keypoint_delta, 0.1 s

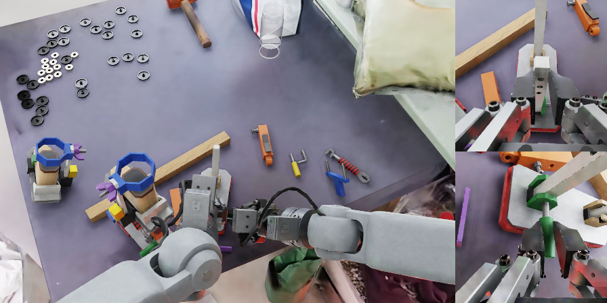R 0 985 469, -66 63 42, 9 -49 87, 13. L -39 892 478, 7 65 76, 99 2 -11, 15. Camera 1030, 0 84 55, 100 0 0

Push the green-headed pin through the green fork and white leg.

R491498501499491511497504488 L511498496491499501520501499
